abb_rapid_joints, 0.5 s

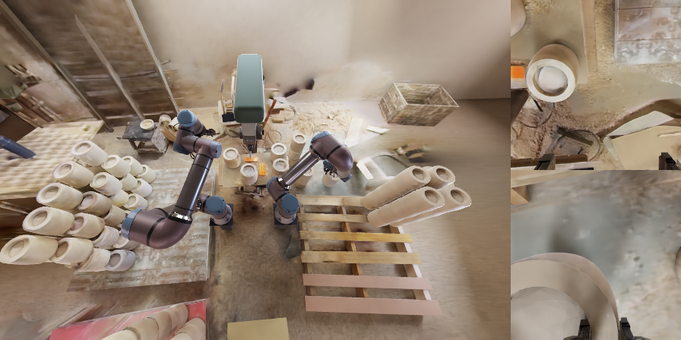R joints 29 -45 103 -148 -90 -46, 411 -694 196, 0 0 -100, 24 97 0, 28. L joints 73 -125 111 -103 -80 -14, 382 298 750, 48 2 -88, -1 100 2, 88. Camera -340 -8 1534, 51 -1 -86, -1 -100 0
T_ROB_R: MoveAbsJ [29.2,-44.9,103.2,-147.7,-90.2,-46.3], vmax, fine, tool0;
T_ROB_R: g_MoveTo 27.5;
T_ROB_L: MoveAbsJ [72.9,-125.4,111.2,-102.9,-80.4,-14.4], vmax, fine, tool0;
T_ROB_L: g_MoveTo 87.6;

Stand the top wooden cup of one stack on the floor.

T_ROB_R: MoveAbsJ [27.6,-37.9,101.0,-152.6,-90.2,-46.8], vmax, fine, tool0;
T_ROB_R: g_MoveTo 0.1;
